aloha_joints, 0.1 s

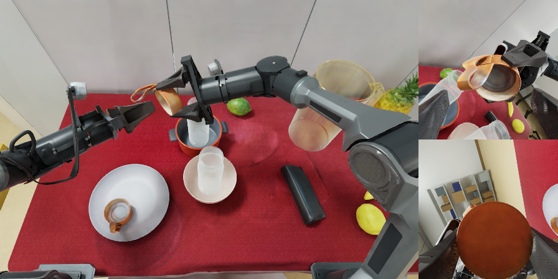R joints 27 115 -88 79 59 -2, 356 76 288, -1 95 -31, -24 -30 -92, 67. L joints 3 85 -30 62 -65 -81, 331 131 287, 61 -79 -9, -51 -47 72, 90. Camera -2 -1 702, 53 -2 -85, -1 -100 2
[0.052, 1.479, -0.522, 1.091, -1.129, -1.420, 0.91, 0.476, 2.007, -1.537, 1.381, 1.038, -0.035, 0.67]

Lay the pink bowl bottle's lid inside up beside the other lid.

[0.057, 1.478, -0.533, 1.087, -1.116, -1.422, 0.90, 0.482, 2.035, -1.543, 1.443, 1.021, 0.073, 0.52]
